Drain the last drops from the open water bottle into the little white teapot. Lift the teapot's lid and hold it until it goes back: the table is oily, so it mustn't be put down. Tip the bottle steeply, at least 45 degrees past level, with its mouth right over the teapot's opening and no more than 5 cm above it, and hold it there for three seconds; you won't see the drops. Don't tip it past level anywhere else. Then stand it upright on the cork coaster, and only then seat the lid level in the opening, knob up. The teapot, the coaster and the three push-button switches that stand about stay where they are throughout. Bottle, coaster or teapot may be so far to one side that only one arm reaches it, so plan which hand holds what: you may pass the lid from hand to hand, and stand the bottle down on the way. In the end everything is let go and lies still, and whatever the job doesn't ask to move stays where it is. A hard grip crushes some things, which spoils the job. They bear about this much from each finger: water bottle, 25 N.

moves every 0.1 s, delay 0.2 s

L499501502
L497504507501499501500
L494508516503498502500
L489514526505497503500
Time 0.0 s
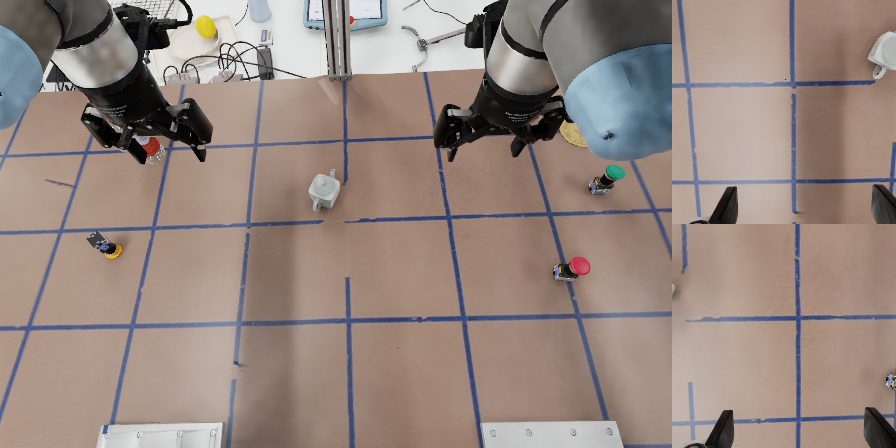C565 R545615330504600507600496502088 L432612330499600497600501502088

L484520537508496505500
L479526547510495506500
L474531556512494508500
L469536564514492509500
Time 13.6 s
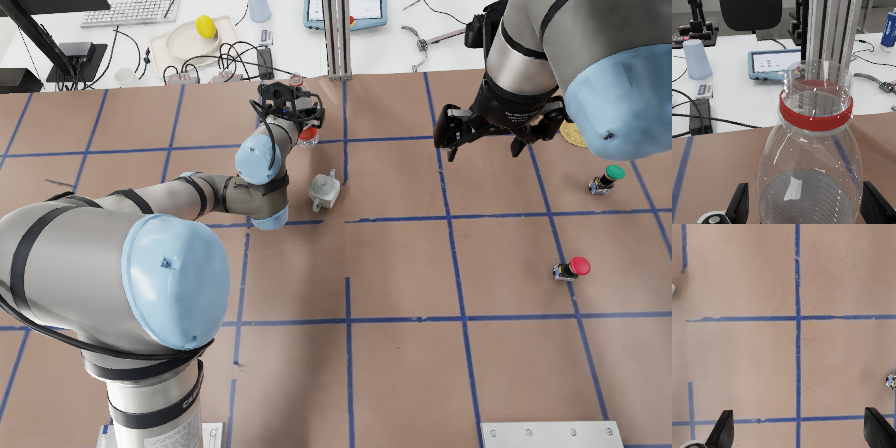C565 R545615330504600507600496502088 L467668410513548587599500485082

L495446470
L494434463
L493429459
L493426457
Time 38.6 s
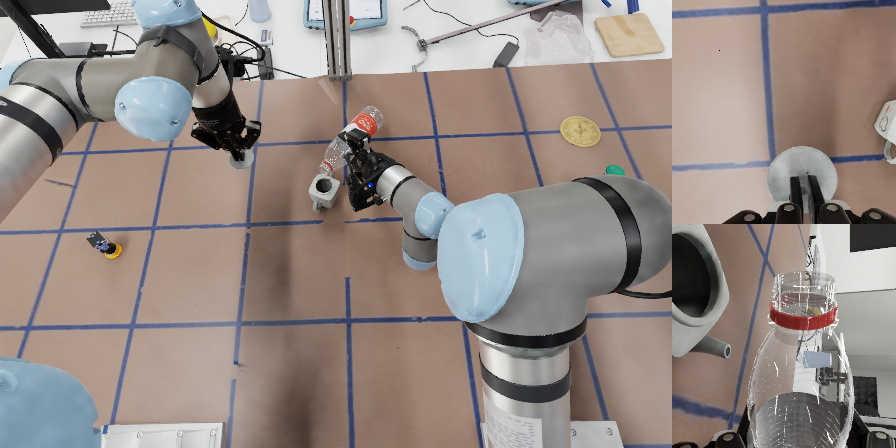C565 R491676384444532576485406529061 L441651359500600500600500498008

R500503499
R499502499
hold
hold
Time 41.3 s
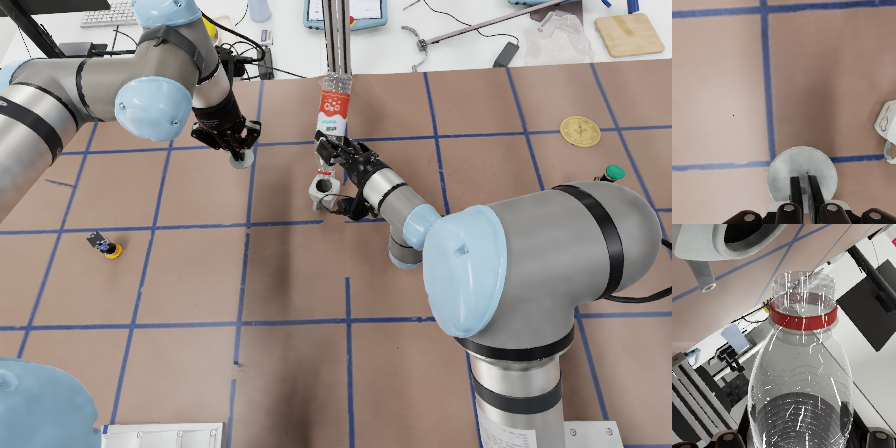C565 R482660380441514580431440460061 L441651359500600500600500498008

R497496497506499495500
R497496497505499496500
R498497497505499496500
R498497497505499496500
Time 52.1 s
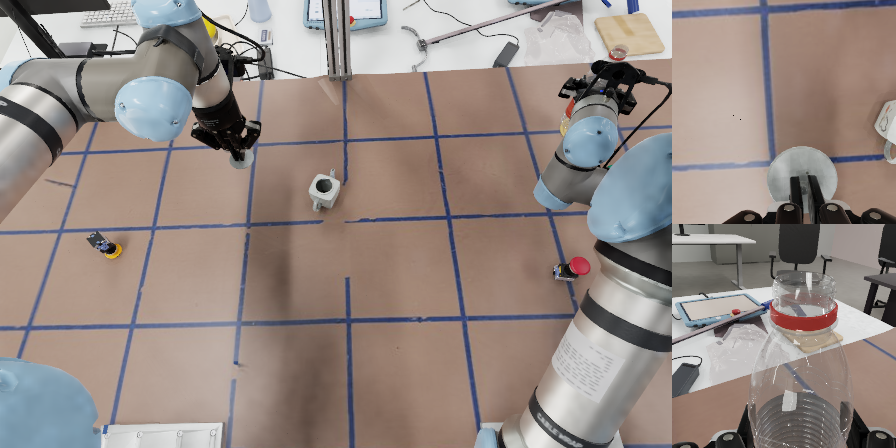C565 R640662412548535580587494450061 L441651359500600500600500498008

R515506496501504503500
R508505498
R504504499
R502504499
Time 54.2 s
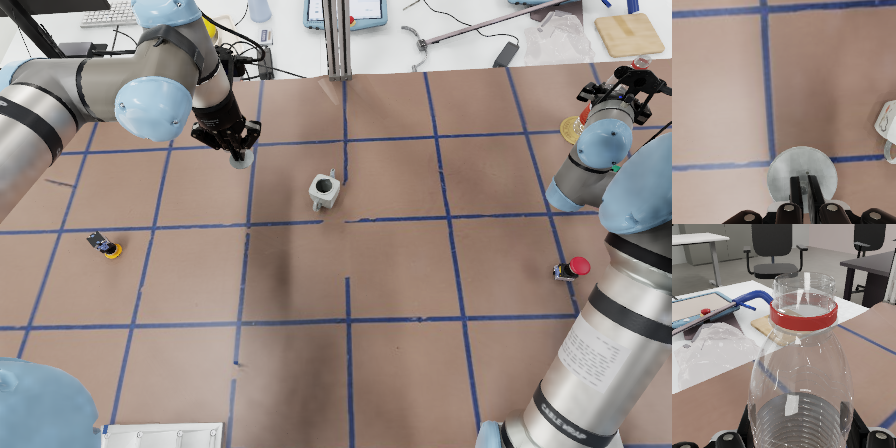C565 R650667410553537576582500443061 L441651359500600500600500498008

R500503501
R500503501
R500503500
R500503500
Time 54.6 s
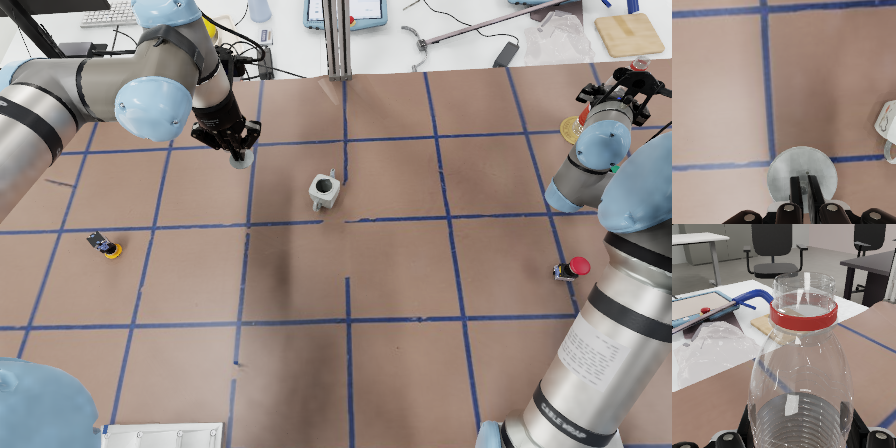C565 R650667410553537576582500443061 L441651359500600500600500498008

R500503500
R500503501
R500504501
R500504501
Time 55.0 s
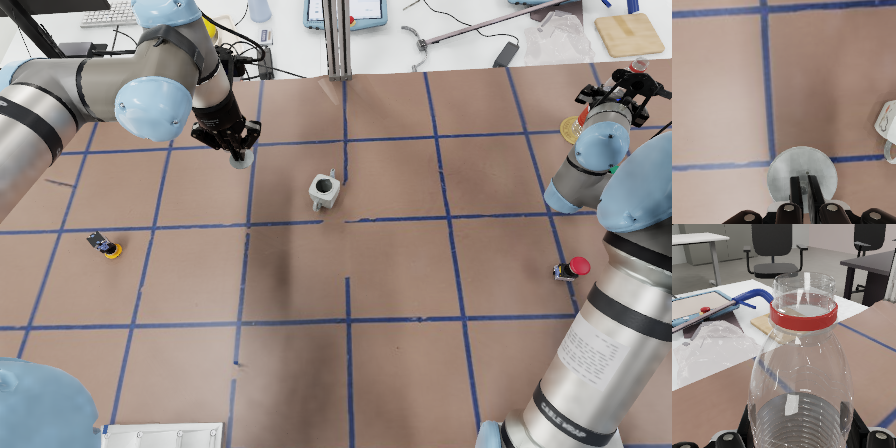C565 R650668410553537576582500443061 L441651359500600500600500498008

R500500500
hold
R500499500
R500498500
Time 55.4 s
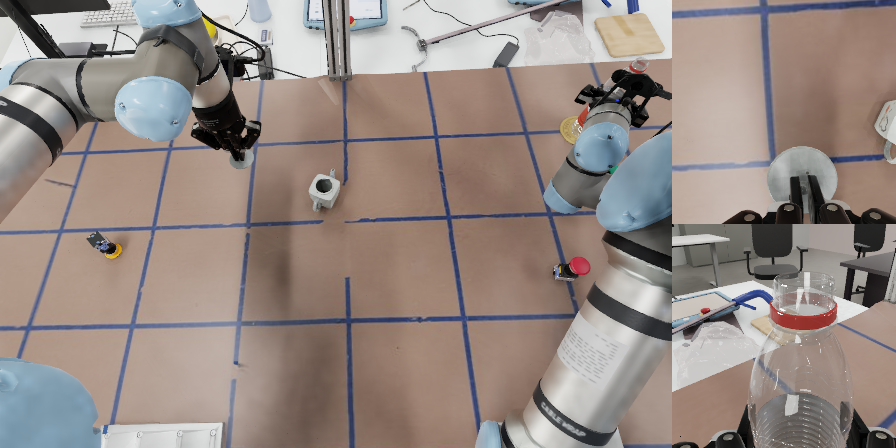C565 R650668410553537577582500443061 L441651359500600500600500498008

R500497500
R500496500
R500496500
R500496500
R500496500
R500497500
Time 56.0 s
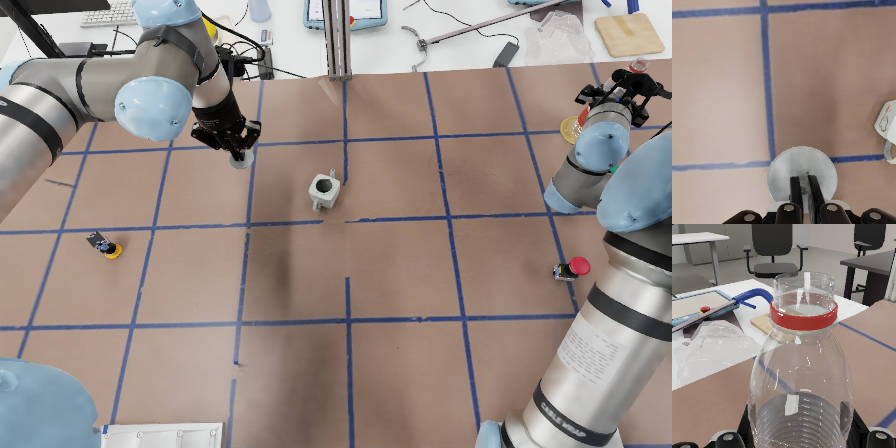C565 R650668410553537576582500443061 L441651359500600500600500498008

R500497500501500500527
R500497500501500500527
R501498500500500500527
R500498500500500500527
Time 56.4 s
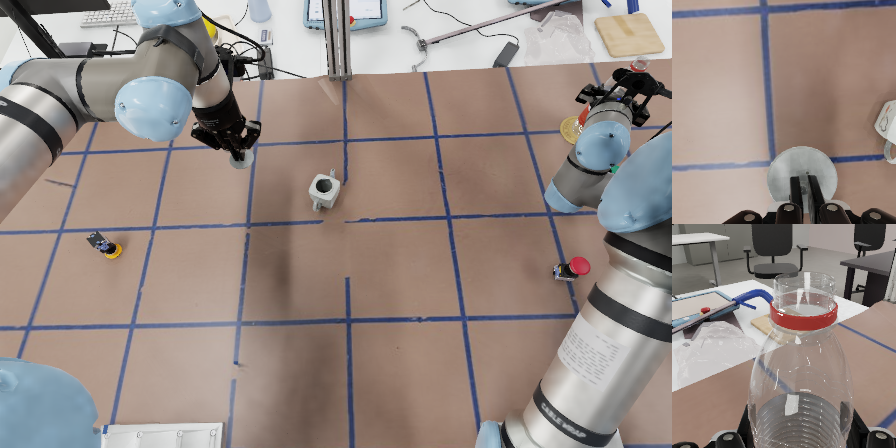C565 R650668410553537576582500443061 L441651359500600500600500498008

R494481491500500500519
R488464482500500500505
R482447474
R478436469
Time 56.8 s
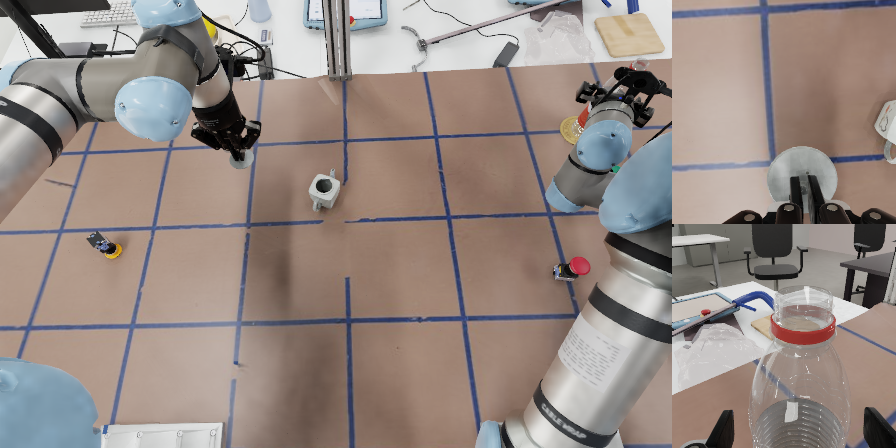C565 R650666409553537577582500443087 L441651359500600500600500498008

R476430466
R475427465
R479438470
R483450475
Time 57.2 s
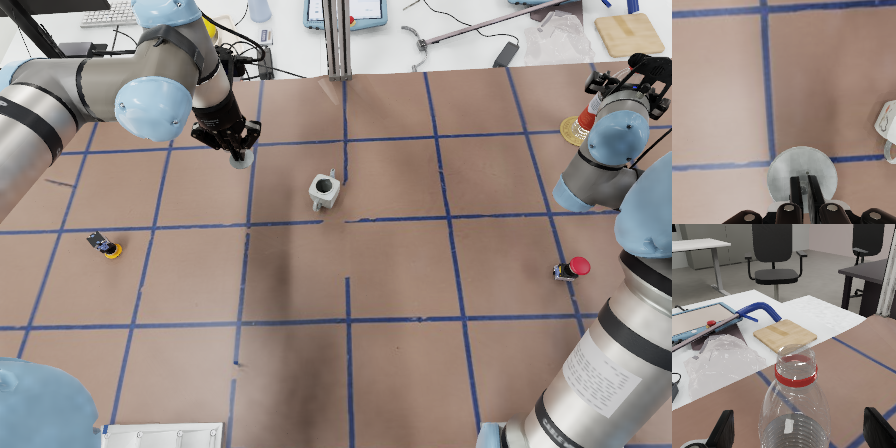C565 R645651402553537577582501443087 L441651359500600500600500498008

R488468483
R493482490
R496491495
R498497498
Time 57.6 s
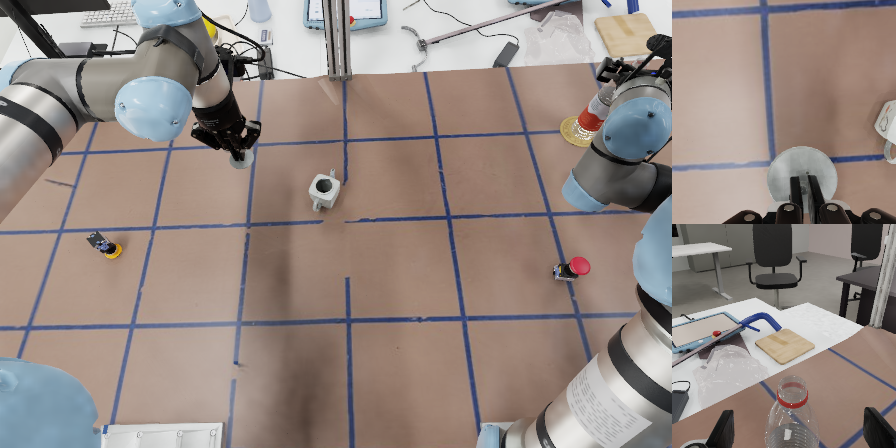C565 R641637396553536577582501443087 L441651359500600500600500498008

hold
hold
hold
L524509504500505500492
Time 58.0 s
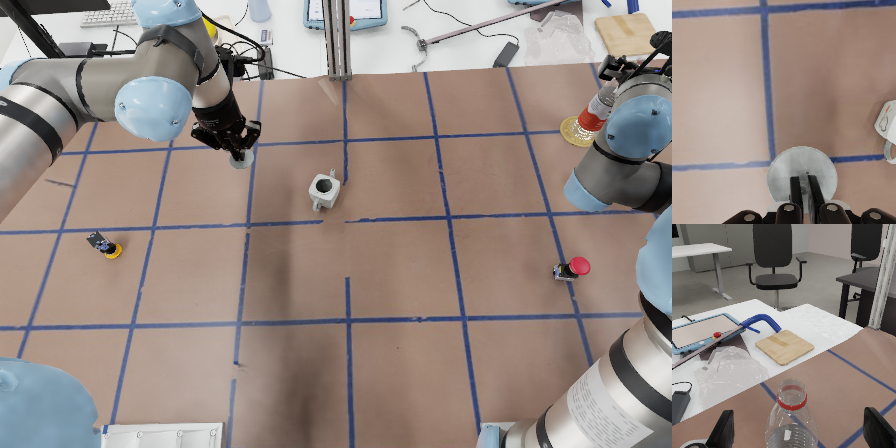C565 R640636395553537577582500443087 L441651359500600500600500498008

L578531509500514500492
L633554509500523500492
L622550507500521500492
L595539503500516500492
L583535497500514500492
L555523497500509500492
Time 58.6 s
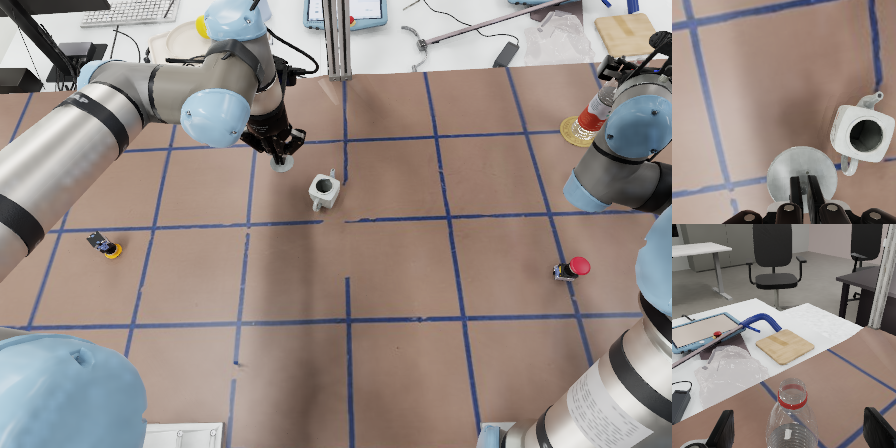C565 R640636395553537577582500443087 L464659361500600500599500484008

L538516497500507500492
L522510498500504500492
L511505499
L506503500
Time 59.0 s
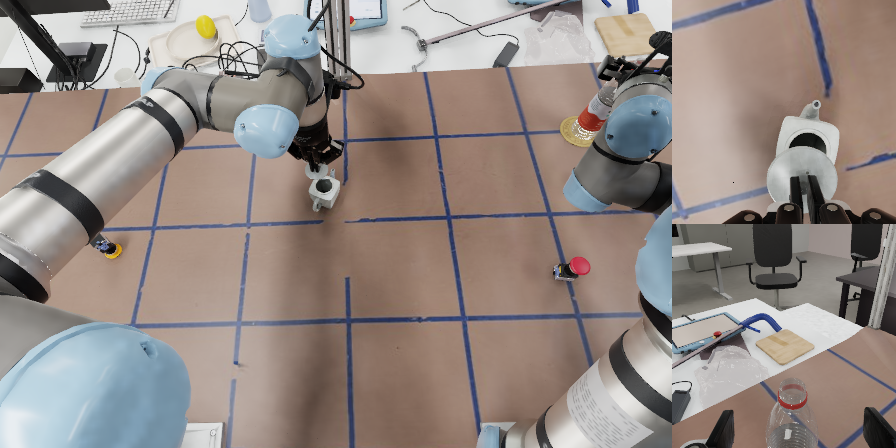C565 R640636395553537577582500443087 L479666361500600500597500475008

L503502500
L502501501
hold
hold
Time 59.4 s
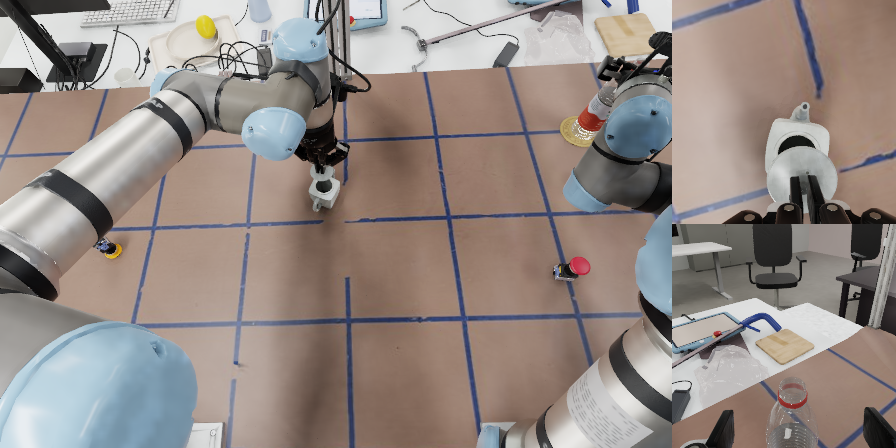C565 R640636395553537577582500443087 L481667360500600500596500474008

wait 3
L499511499
L498531498
L498541497
L498537497
L499526498
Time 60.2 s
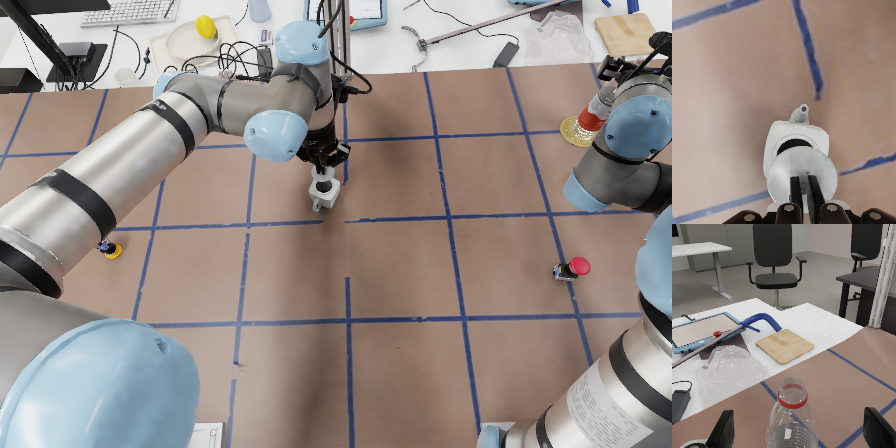C565 R640636395553537577582500443087 L481669361500600500596500473008

L499515498
L499508499
L499504499
L499503499
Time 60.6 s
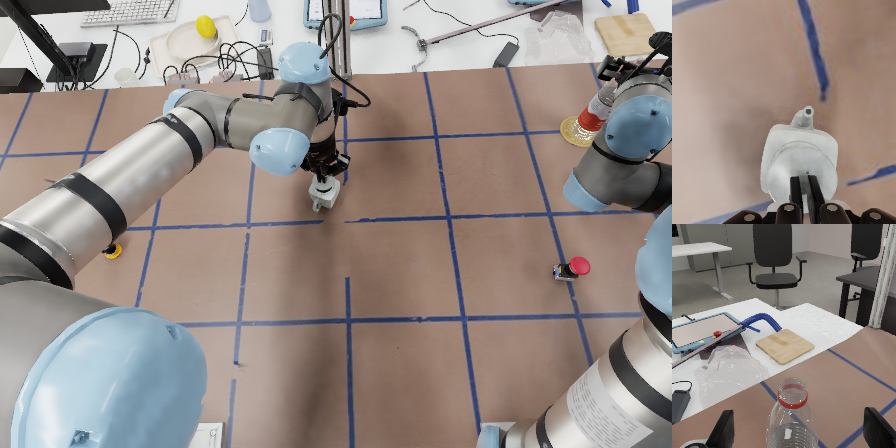C565 R640636395553537577582500443087 L481676360500600500596500474008

L500502499
hold
hold
L500500500
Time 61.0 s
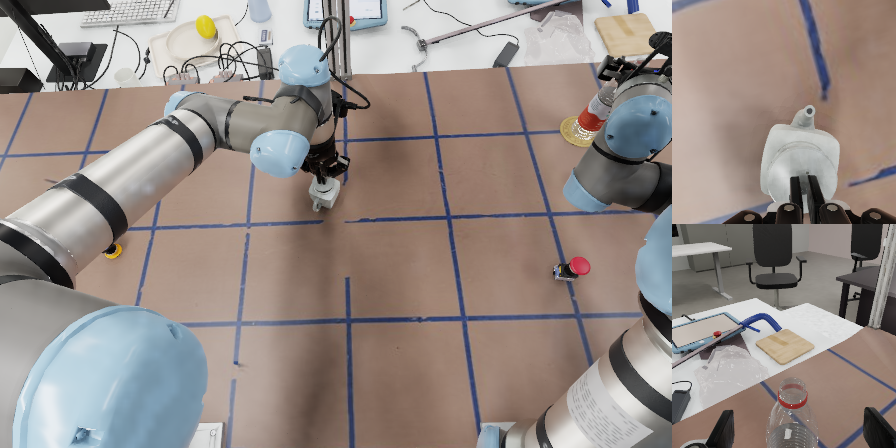C565 R640636395553537577582500443087 L481677360500600500596500474008

L500501500
L500502500
L500503500
L500503500
L500504500
L500504500
L500503500
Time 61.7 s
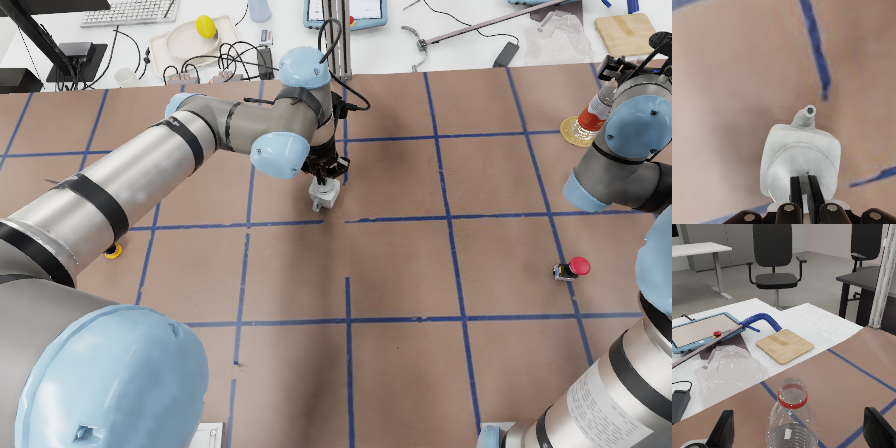C565 R640636395553537577582500443087 L481678360500600500596500474008

L500503500
L500503501
L500504501
L500504500
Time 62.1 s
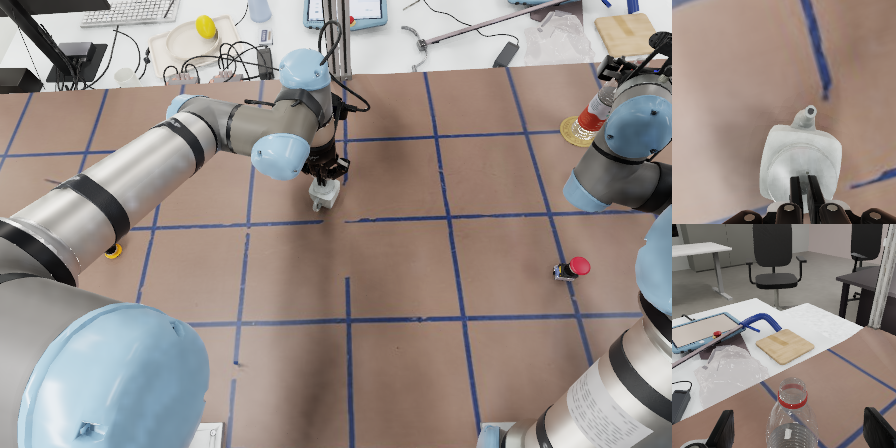C565 R640636395553537577582500443087 L481679360500600500596500474008

L500504500
L500504500
L500504500
L500503500
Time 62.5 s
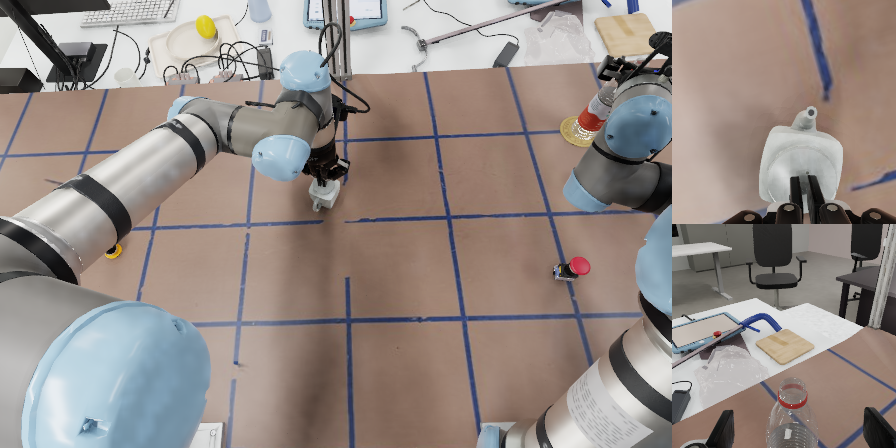C565 R640636395553537577582500443087 L481680360500600500596500474008

L500503500
L500503500
L500504500
L500504500
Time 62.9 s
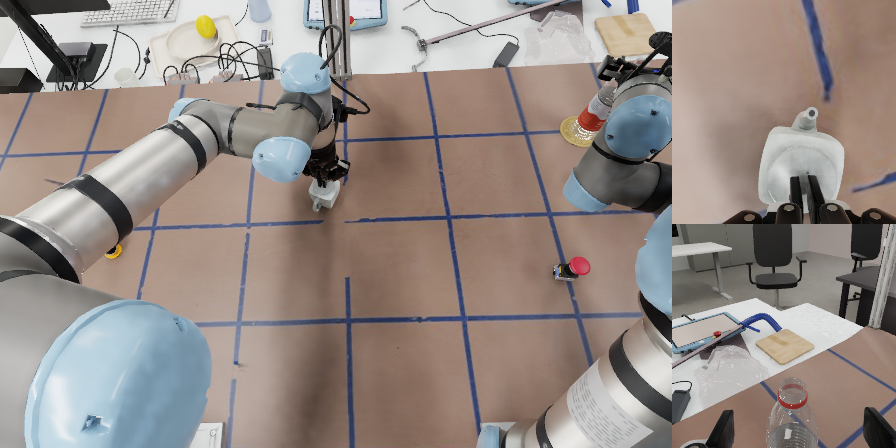C565 R640636395553537577582500443087 L481681360500600500596500474008

L500504500
L500500500
hold
L500499500
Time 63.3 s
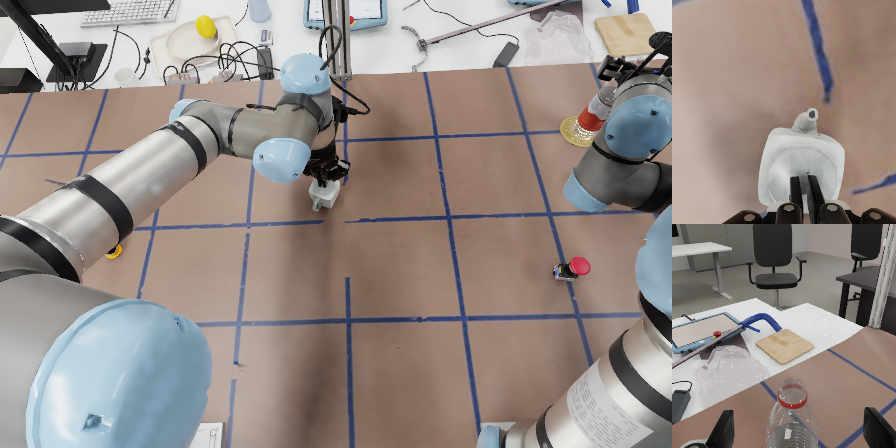C565 R640636395553537577582500443087 L481681360500600500596500474008

L500498499
L500497500
L500497500
L500497500
L500497501501500500522
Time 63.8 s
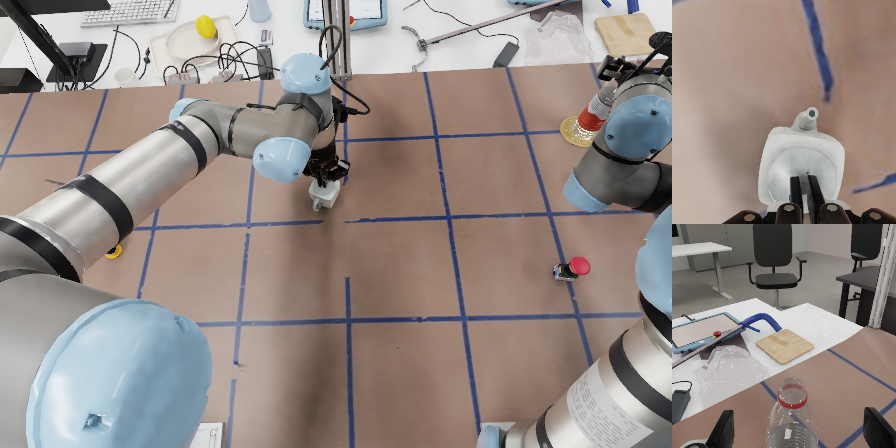C565 R640636395553537577582500443087 L481681360500600500596500474008

L500497501501500500522
L500497501501500500522
L500498501501500500522
L500489500500500500511
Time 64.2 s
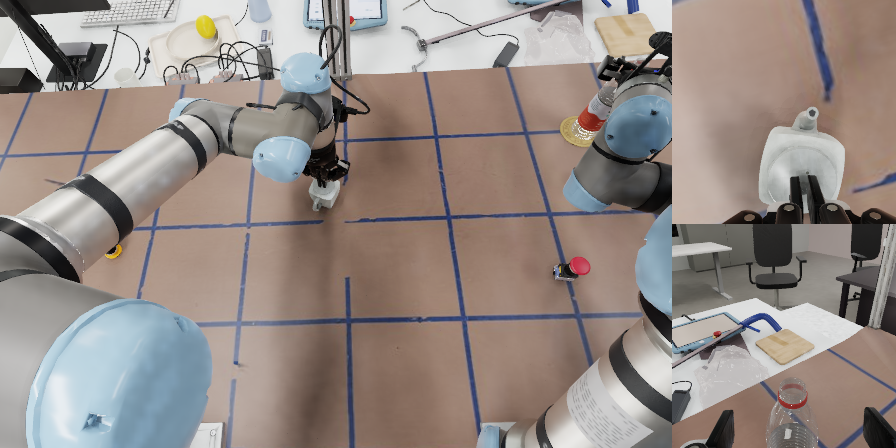C565 R640636395553537577582500443087 L481681360500600500596500474014

L500480499
L500459499500500500540
L500440500500500500540
L501447500500500500540
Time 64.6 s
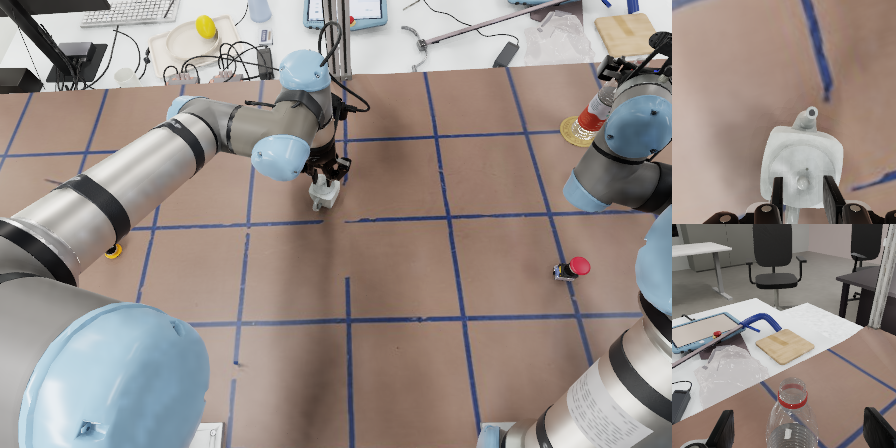C565 R640636395553537577582500443087 L481678360500600500596500474030

L500461500500500500540
L500477499500500500540
L500489499500500500527
L500495500499500500518
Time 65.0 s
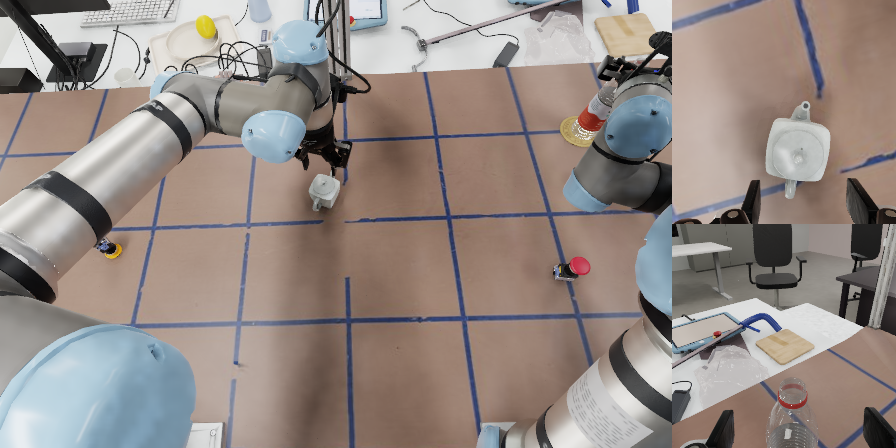C565 R640636395553537577582500443087 L481666360500600500596500474065

L500498500499500500518
hold
hold
hold
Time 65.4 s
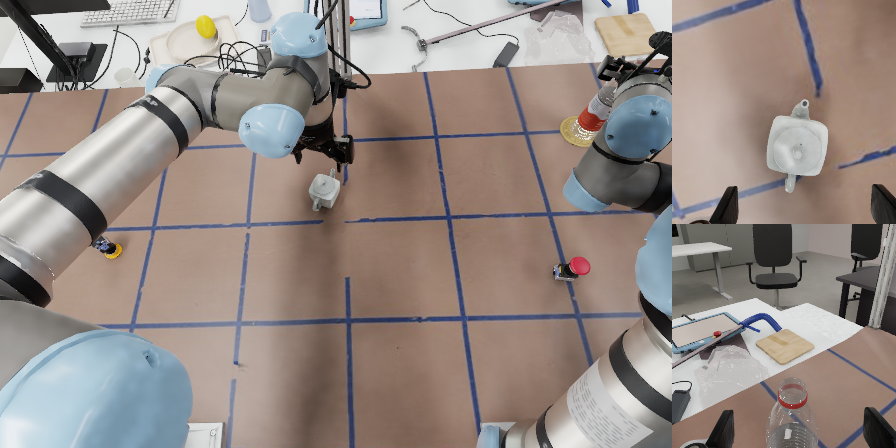C565 R640636395553537577582500443087 L481664360500600500596500474087

L500502500
L500502500
hold
hold
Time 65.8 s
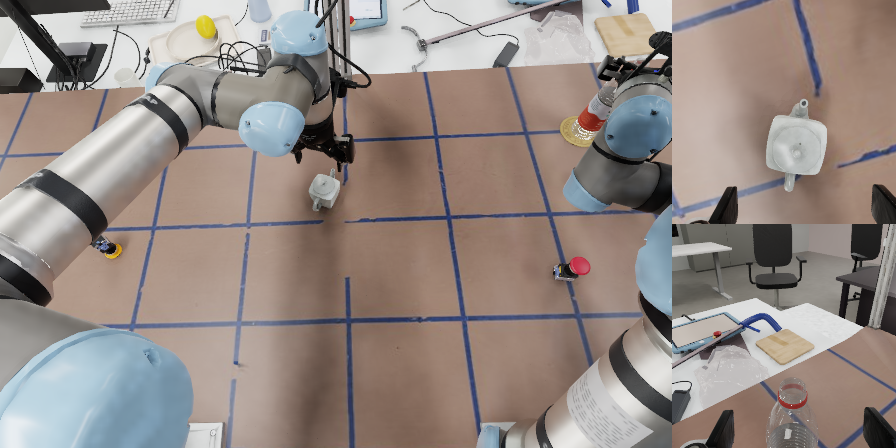C565 R640636395553537577582500443087 L481664360500600500596500474088

hold
hold
hold
hold
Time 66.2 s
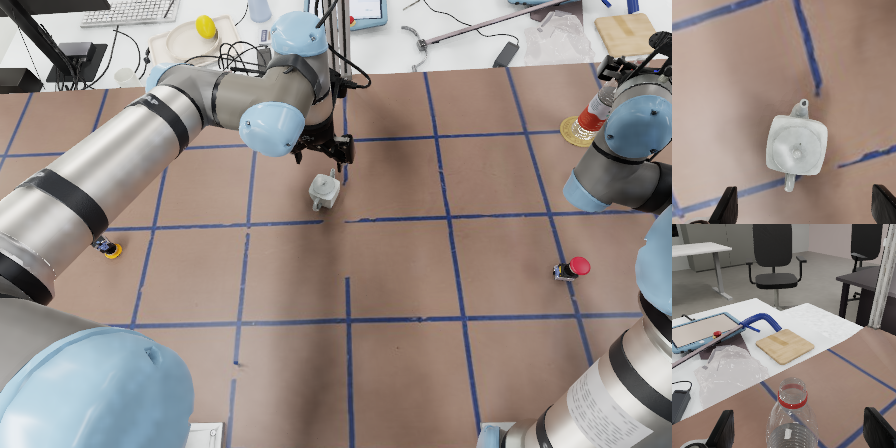C565 R640636395553537577582500443087 L481664360500600499596500474088

hold
hold
hold
hold
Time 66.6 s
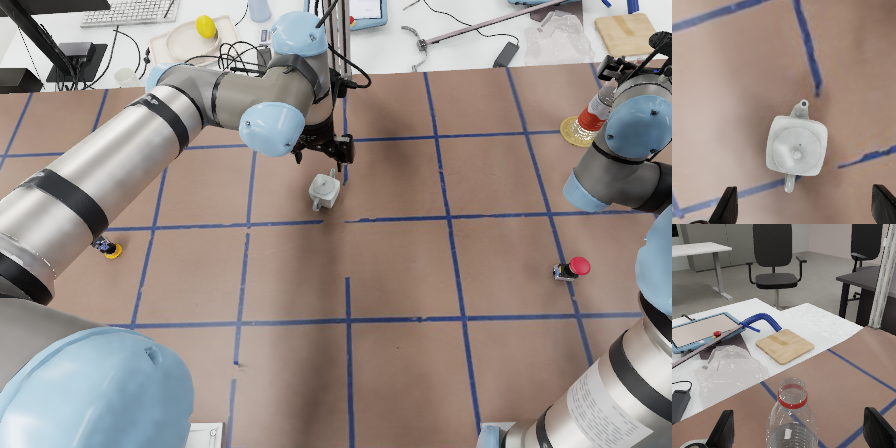C565 R640636395553537577582500443087 L481664360500600500596500474088

hold
hold
hold
hold
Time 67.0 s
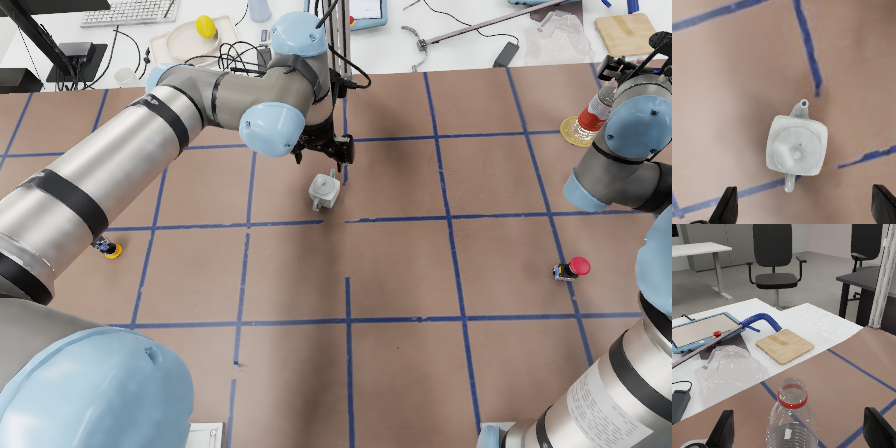C565 R640636395553537577582500443087 L481664360500600500596500474088

done
